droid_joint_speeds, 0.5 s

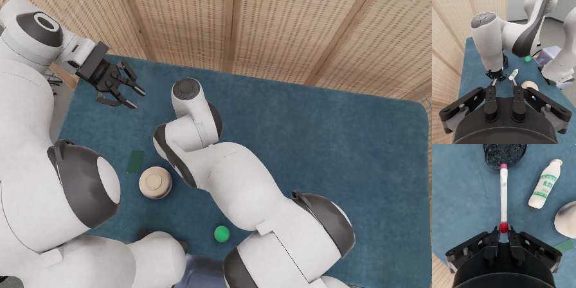R joints 60 40 -12 -98 13 137 109, 434 263 59, -2 1 -100, -92 38 2, 16. L joints 30 9 10 -114 -32 81 102, 410 410 297, -12 -76 -64, -99 16 0, 35. Camera 159 97 1021, 25 8 -96, 30 -96 0

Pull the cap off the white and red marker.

[-0.14, -0.23, 0.00, -0.06, 0.18, -0.26, 0.05, 1.00, -0.01, -0.01, -0.01, -0.04, -0.01, 0.03, 0.00, 0.59]
